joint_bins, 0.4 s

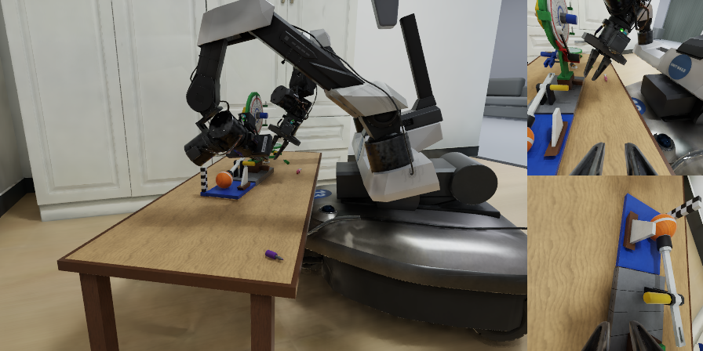R joints 59 127 -63 -9 -34 -50, 274 11 395, 47 14 -87, 87 7 48, 19. L joints 6 126 -67 50 -54 124, 260 231 431, -25 -83 -51, -97 21 13, 19. Camera 76 1048 600, 21 -95 -25, -98 -21 0

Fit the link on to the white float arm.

124 105 157 149 145 144 66 128 129 127 130 127 129 52
